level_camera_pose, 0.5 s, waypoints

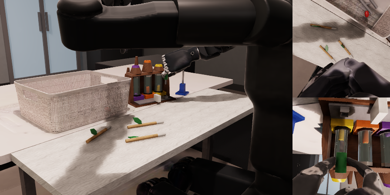R 84 249 1177, -41 62 67, -83 6 -56, 17, tips 7 97 169, 8 139 178, -12 101 122, -23 102 122, -37 101 124. L -64 105 881, 4 100 -2, 26 1 96, 27, tips 29 108 163, 31 160 168, 30 111 106, 50 114 101, 65 118 97. Camera 357, 0 28 96, 100 0 0
R521562544459562567417506444017t500500500i500500500m500500500r500500500l500500500 L484526470504600498526501596027t500500500i500500500m500500500r500500500l500500500

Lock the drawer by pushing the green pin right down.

R521569544459562567418506443000 L484526470504600498526501596034
